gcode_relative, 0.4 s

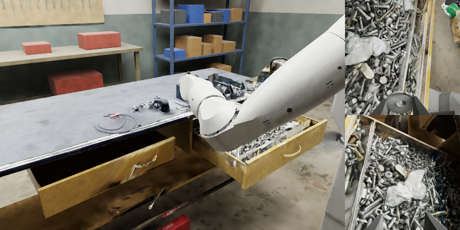R 470 -225 41, 25 81 -53, 86 6 50, 37. L 572 82 73, -16 -83 -54, -85 -16 50, 23. Camera -175 888 479, 75 -52 -40, -57 -82 0

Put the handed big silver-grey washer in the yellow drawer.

T1 G91 G1 X10.2 Y53.0 Z12.5 A11.9 B-6.3 C3.4 S38.5
T2 G91 G1 X-24.9 Y-35.2 Z-1.0 A-11.8 B2.8 C0.5 S17.4
